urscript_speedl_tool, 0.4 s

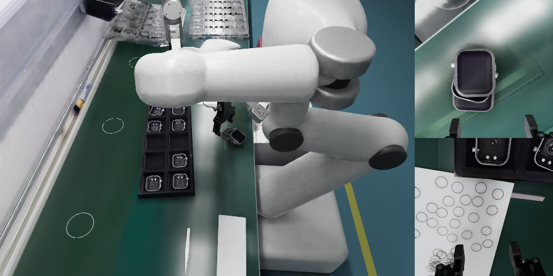R -111 700 908, 0 100 0, -98 0 -20, 47. L 57 753 687, 4 100 1, -60 3 -80, 66. Camera 818, 0 77 64, 100 0 0

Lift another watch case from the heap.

speedl(in_tool([0.000, 0.000, 0.000, 0.00, 0.00, 0.00]), a=5) # right
rq_move(85) # right
speedl(in_tool([0.008, -0.030, 0.009, 0.01, -0.01, 0.13]), a=5) # left
rq_move(15) # left
